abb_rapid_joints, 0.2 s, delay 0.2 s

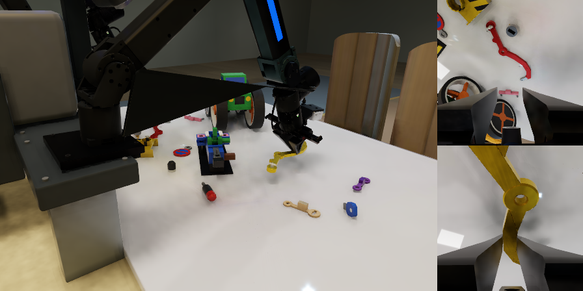R joints 1 140 80 -3 -4 4, 496 -235 53, 41 9 -91, 4 99 12, 15. L joints 10 65 29 -30 9 -9, 240 266 216, 38 -6 -92, -25 96 -16, 31. Camera -146 -737 383, 56 74 -37, 79 -61 0
T_ROB_R: MoveAbsJ [0.7,140.4,80.3,-3.3,-4.2,4.0], vmax, fine, tool0;
T_ROB_R: g_MoveTo 14.6;
T_ROB_L: MoveAbsJ [9.9,65.5,29.3,-29.6,8.6,-9.2], vmax, fine, tool0;
T_ROB_L: g_MoveTo 31.4;

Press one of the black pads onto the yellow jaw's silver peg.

T_ROB_R: MoveAbsJ [0.3,143.0,82.1,-1.5,-0.4,1.1], vmax, fine, tool0;
T_ROB_R: g_MoveTo 0.0;
T_ROB_L: MoveAbsJ [10.7,64.5,29.8,-28.3,6.3,-9.5], vmax, fine, tool0;
T_ROB_L: g_MoveTo 30.8;
